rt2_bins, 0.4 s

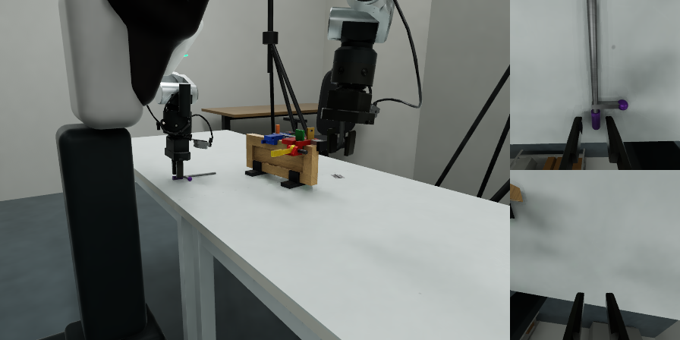R 279 -313 171, 5 4 -100, 25 -97 -2, 30. L 86 219 24, 16 -2 -99, 1 -100 2, 27. Camera -296 -916 328, 49 83 -25, 86 -51 0

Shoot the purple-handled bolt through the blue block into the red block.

0 128 128 128 128 128 128 104 128 128 123 128 128 128 121
